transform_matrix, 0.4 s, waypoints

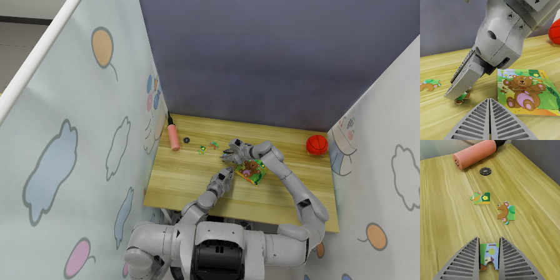R 518 -23 33, 27 56 -79, 90 -43 0, 33. L 428 -64 50, 76 -37 -54, -45 -90 0, 0. Camera -85 33 1292, 48 2 -88, 8 -100 2
right matrix: 0.342 0.901 0.266 0.518 0.709 -0.433 0.556 -0.023 0.616 -0.002 -0.788 0.033; gripper: 0.033
left matrix: 0.481 -0.445 0.755 0.428 -0.242 -0.895 -0.374 -0.064 0.842 -0.003 -0.539 0.050; gripper: 0.000

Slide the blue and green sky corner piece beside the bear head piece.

right matrix: 0.358 0.892 0.276 0.515 0.701 -0.452 0.551 0.019 0.616 -0.004 -0.787 0.030; gripper: 0.031
